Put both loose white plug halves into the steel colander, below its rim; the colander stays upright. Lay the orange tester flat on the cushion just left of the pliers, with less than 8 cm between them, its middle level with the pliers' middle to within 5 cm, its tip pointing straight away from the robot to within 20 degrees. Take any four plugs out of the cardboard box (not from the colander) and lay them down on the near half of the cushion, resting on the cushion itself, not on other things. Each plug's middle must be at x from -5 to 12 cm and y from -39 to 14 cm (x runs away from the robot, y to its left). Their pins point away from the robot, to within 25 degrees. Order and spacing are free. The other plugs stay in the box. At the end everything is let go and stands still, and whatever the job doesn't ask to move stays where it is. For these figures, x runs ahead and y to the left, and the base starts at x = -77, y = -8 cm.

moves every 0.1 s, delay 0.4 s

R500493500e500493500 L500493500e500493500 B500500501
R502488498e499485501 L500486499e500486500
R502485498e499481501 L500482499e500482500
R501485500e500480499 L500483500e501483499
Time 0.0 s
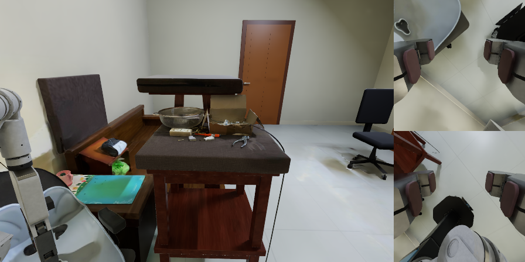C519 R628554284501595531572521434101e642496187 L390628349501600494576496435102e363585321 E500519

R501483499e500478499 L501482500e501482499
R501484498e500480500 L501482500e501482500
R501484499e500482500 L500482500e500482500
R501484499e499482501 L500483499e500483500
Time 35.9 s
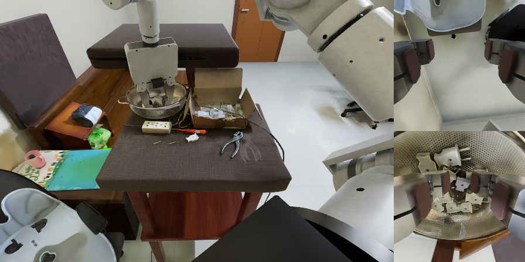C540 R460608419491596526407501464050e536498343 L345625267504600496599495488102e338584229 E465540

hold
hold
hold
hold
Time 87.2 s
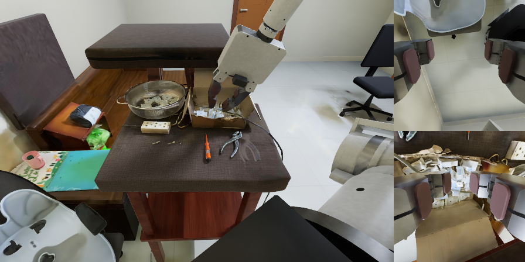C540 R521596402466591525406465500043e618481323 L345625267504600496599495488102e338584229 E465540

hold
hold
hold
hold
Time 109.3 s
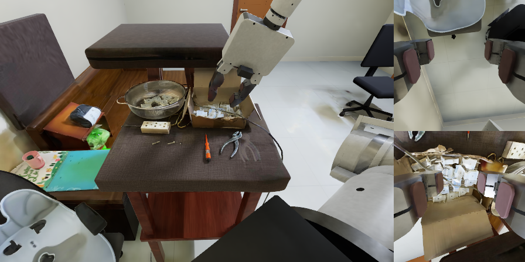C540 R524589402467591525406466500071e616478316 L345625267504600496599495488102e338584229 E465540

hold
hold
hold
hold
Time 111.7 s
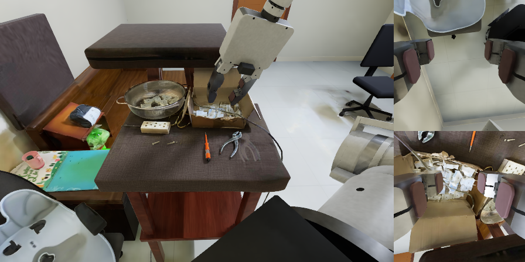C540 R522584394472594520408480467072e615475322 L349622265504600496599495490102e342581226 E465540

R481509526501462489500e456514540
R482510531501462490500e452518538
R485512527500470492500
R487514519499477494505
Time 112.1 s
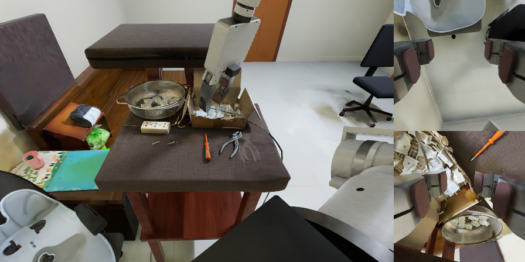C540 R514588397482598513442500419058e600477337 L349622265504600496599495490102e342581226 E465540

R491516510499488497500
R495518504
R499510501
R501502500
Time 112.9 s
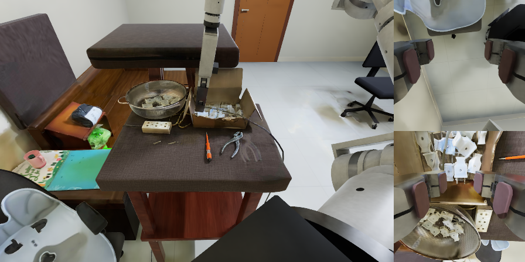C540 R504599410490599507489506401058e579489353 L345625267504600496599495488102e338584229 E465540

hold
hold
hold
hold
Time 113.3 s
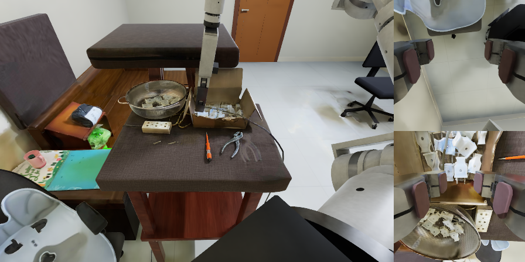C540 R504599410490599507489506401059e579489353 L345625267504600496599495488102e338584229 E465540

hold
hold
hold
hold
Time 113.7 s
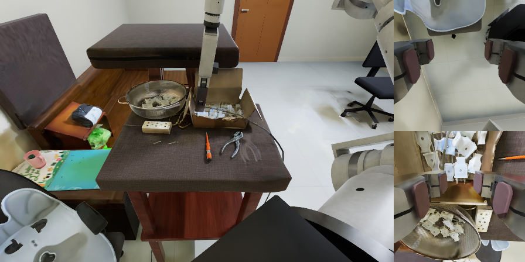C540 R504599410490599507489506401057e579489353 L345625267504600496599495488102e338584229 E465540

hold
hold
hold
hold
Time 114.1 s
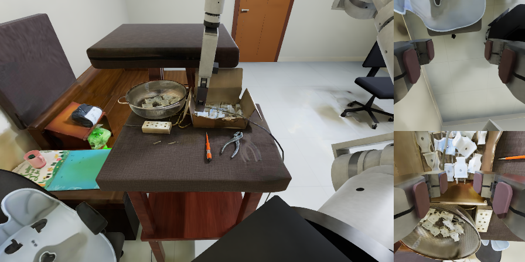C540 R504599410490599507489506401056e579489353 L345625267504600496599495488102e338584229 E465540

hold
hold
hold
hold
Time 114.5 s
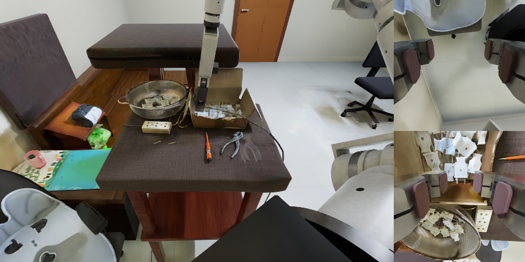C540 R504599410490599507489506401056e579489353 L345625267504600496599495488102e338584229 E465540

hold
hold
hold
hold
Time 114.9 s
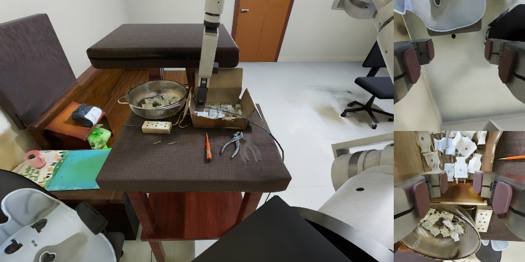C540 R504599410490599507489506401056e579489353 L345625267504600496599495488102e338584229 E465540

hold
hold
hold
hold
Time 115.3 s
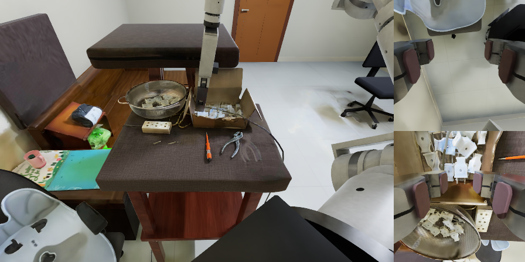C540 R504599410490599507489506401056e579489353 L345625267504600496599495488102e338584229 E465540

hold
hold
hold
hold
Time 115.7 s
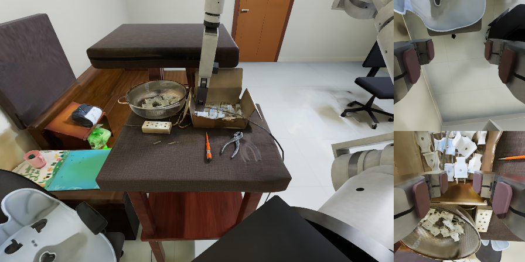C540 R504599410490599507489506401056e579489353 L345625267504600496599495488102e338584229 E465540

hold
hold
hold
hold
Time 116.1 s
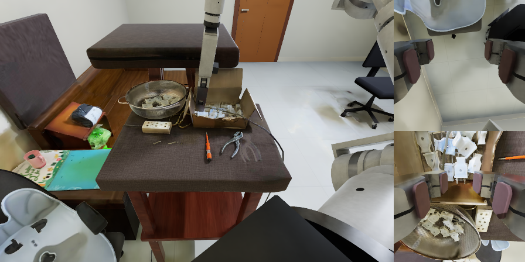C540 R504599410490599507489506401057e579489353 L345625267504600496599495488102e338584229 E465540

hold
hold
hold
hold
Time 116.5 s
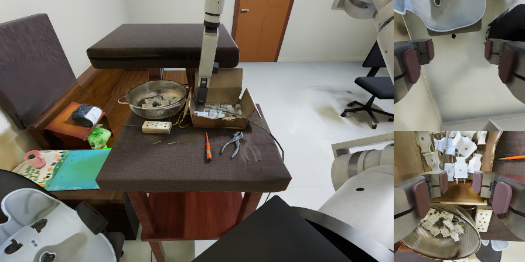C540 R504599410490599507489506401057e579489353 L345625267504600496599495488102e338584229 E465540

hold
hold
hold
hold
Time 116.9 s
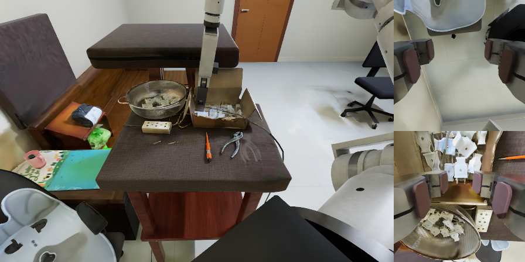C540 R504599410490599507489506401058e579489353 L345625267504600496599495488102e338584229 E465540

hold
hold
hold
hold
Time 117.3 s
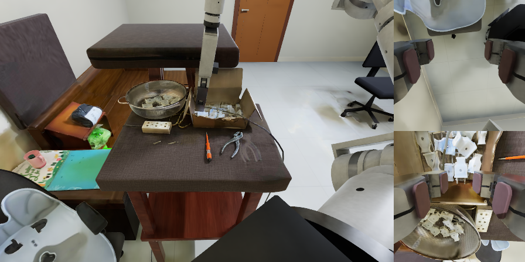C540 R504599410490599507489506401059e579489353 L345625267504600496599495488102e338584229 E465540

hold
hold
hold
hold
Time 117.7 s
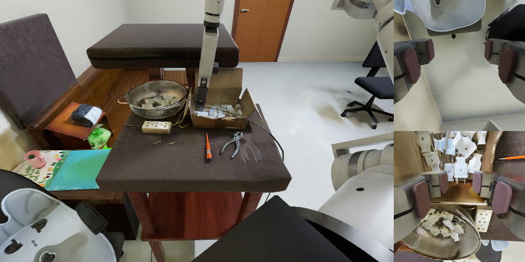C540 R504599410490599507489506401059e579489353 L345625267504600496599495488102e338584229 E465540

hold
hold
hold
hold
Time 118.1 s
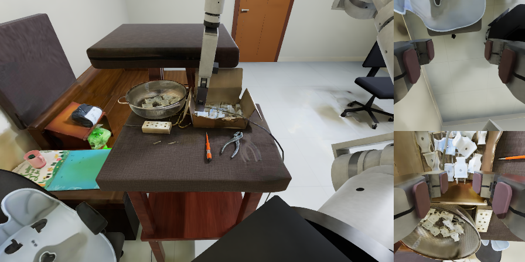C540 R504599410490599507489506401060e579489353 L345625267504600496599495488102e338584229 E465540

hold
hold
hold
hold
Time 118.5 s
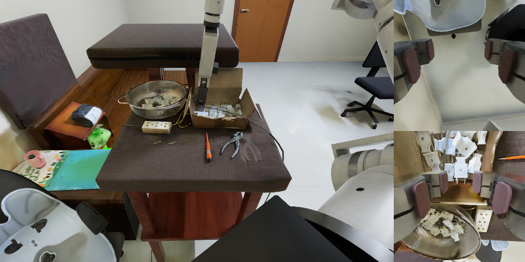C540 R504599410490599507489506401060e579489353 L345625267504600496599495488102e338584229 E465540

R501510501500500500495
R502520501500500500491
R502521500
R500519501
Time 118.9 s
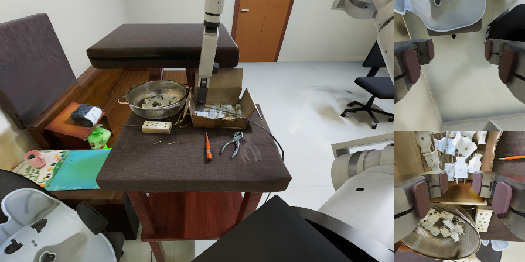C540 R504599410490599507489506401061e579489353 L345625267504600496599495488102e338584229 E465540

R500513500
R500509500500500499505
R500504500
R500501500
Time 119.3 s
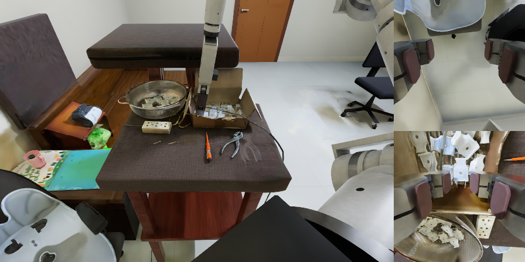C540 R504606411490599507489506401046e580490354 L345625267504600496599495488102e338584229 E465540

hold
hold
hold
hold
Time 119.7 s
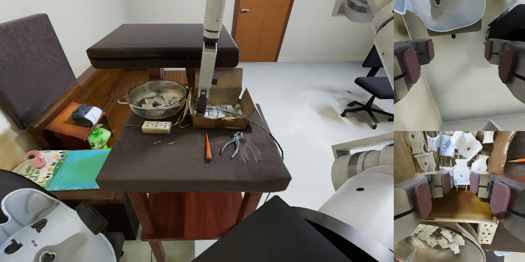C540 R504609411491599507489506401049e579491355 L345625267504600496599495488102e338584229 E465540

R500502500
R500503500
R500502500500500500496
hold
R500500500500500500496
hold
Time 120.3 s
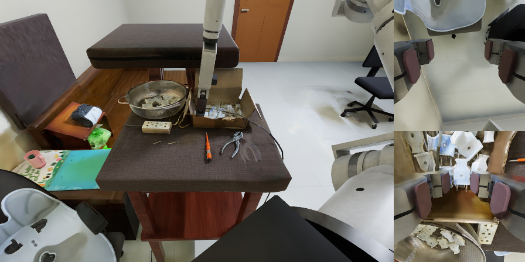C540 R504610411491599507489506401048e579491355 L345625267504600496599495488102e338584229 E465540

R500500500500500500509
hold
hold
R500500500500500500505
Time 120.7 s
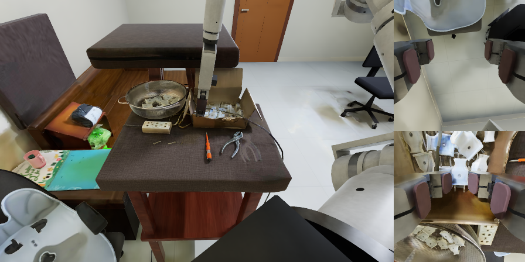C540 R504610411491599507489506401036e579491355 L345625267504600496599495488102e338584229 E465540

hold
hold
hold
R500499500500500500495
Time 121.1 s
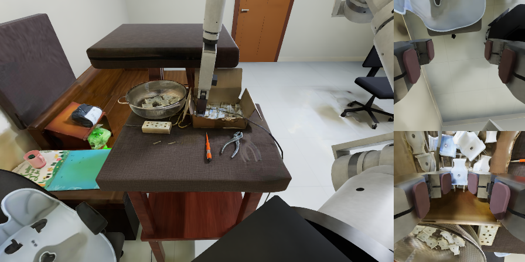C540 R504610411491599507489506401035e579491355 L345625267504600496599495488102e338584229 E465540

R500499500500500500495
R500500500500500500506
hold
hold
R500499500500500500506
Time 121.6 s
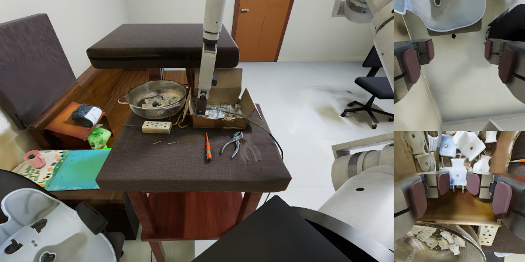C540 R504610411491599507489506401030e579491355 L345625267504600496599495488102e338584229 E465540

hold
hold
hold
hold
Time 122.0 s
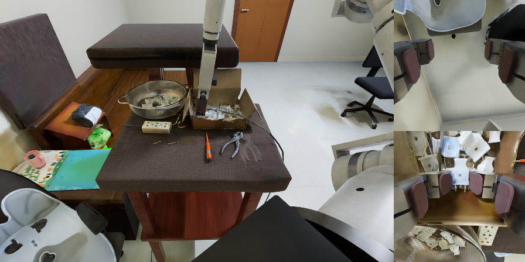C540 R504610411491599507489506401029e579491355 L345625267504600496599495488102e338584229 E465540

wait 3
R500498500
R500496500
R500493499
R501489500
R501482499
R501478499
R501477499
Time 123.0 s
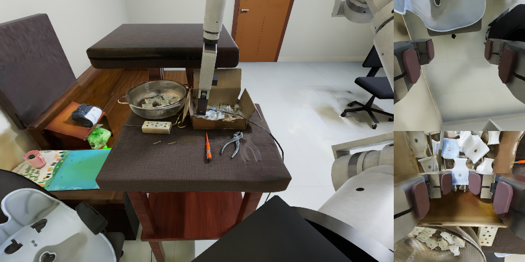C540 R505610411492599507489506401028e579491355 L345625267504600496599495488102e338584229 E465540

R502477499
R501486500
R499496500
hold
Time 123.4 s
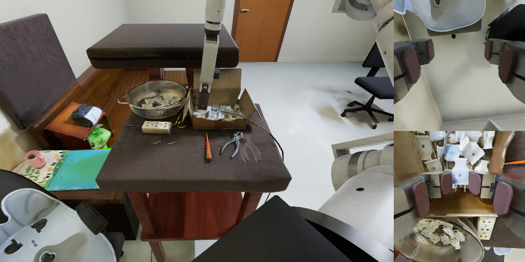C540 R506602411492599507488506401028e579490353 L345625267504600496599495488102e338584229 E465540

hold
hold
hold
R501485497
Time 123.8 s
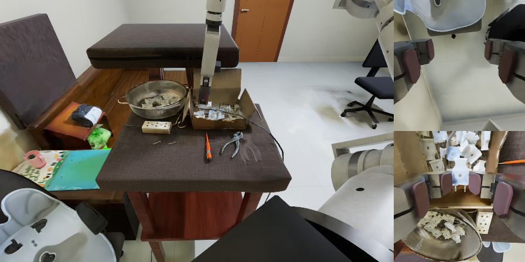C540 R506598411492599507488506401028e580488351 L345625267504600496599495488102e338584229 E465540

R503471494
R499475482500514501500
R496483471499527501500
R496497462499534500500
R494509456500539499500
R494513456501539499500e483479456
R494513459501539500500
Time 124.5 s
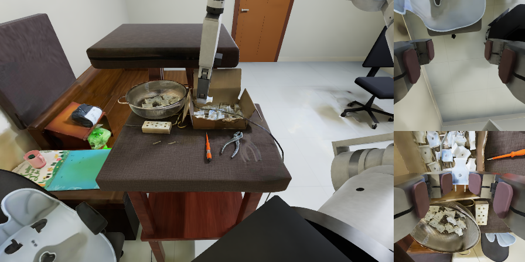C540 R505588402491599507468504405028e578484345 L345625267504600496599495488102e338584229 E465540

R493516458501539501500
R490520455502538501500
R491522461503536501500
R491524468503535501500e479498472
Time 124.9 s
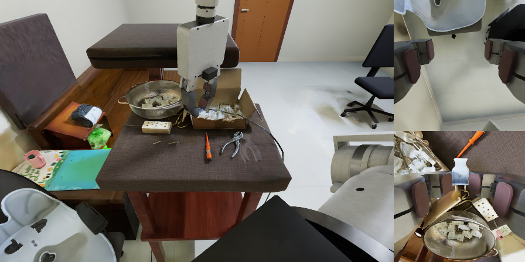C540 R501594383496599509418502442028e572476328 L345625267504600496599495488102e338584229 E465540

R495525479502521500500e488501493
R497525487500506500500
R499521494
R501518499
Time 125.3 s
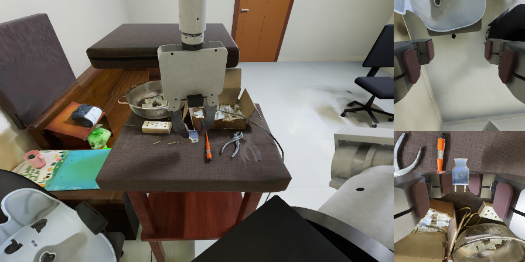C540 R497603367501599513400501499028e564473314 L345625267504600496599495488102e338584229 E465540

R501512500e504502518
R501506500e507502521
R499504498
R500502499
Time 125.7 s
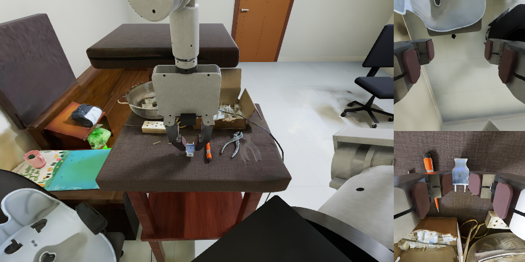C540 R495612363500599513400500503028e561473313 L345625267504600496599495488102e338584229 E465540

R500501500500500500531
R500501500500500500531e505502512
R500500500500500500507e505501511
hold
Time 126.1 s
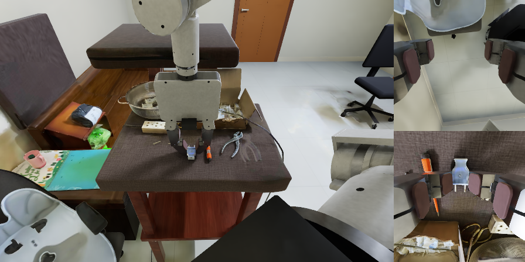C540 R496615363501599513400501504028e562474318 L345625267504600496599495488102e338584229 E465540

hold
R500499500501500500505
hold
hold
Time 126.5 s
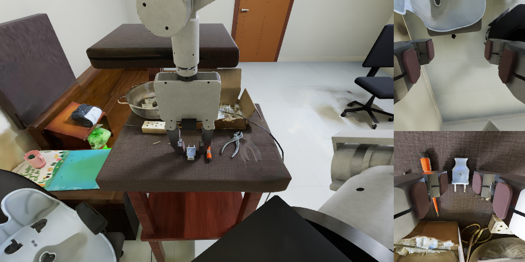C540 R495615363501599513400500504053e563474320 L345625267504600496599495488102e338584229 E465540

hold
hold
hold
hold
